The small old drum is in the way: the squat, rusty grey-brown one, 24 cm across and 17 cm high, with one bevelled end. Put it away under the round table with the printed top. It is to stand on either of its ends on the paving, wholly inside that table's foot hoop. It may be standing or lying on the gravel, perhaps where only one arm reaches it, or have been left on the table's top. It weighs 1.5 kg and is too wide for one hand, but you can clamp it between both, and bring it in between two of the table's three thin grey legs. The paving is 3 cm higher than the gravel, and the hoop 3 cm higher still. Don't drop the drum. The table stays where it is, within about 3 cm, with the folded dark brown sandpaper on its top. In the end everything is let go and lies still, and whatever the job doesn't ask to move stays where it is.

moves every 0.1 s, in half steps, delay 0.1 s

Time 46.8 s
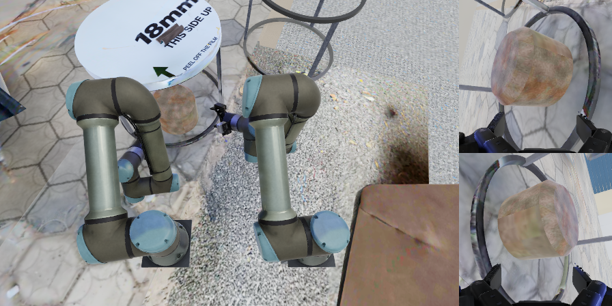C563 R481764438436553556480418554087 L411764411509553584521582446088

hold
hold
hold
hold
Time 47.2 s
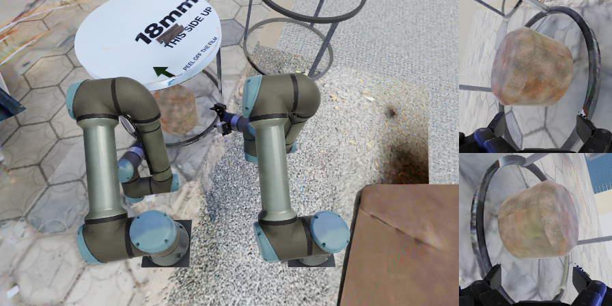C563 R481764438436553556480418554087 L411764411509553584521582446088

done
